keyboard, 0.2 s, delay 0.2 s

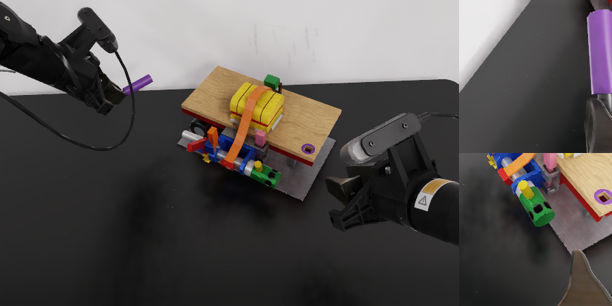R 137 417 284, -40 63 67, 86 1 51, 30. L -208 436 481, 39 83 41, 60 11 -79, 11. Camera 567, -2 78 62, 100 3 0

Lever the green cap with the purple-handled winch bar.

R> a1 f3 s8 k5 e2 j3 L> d19 r9 s21 i2 q1 x11
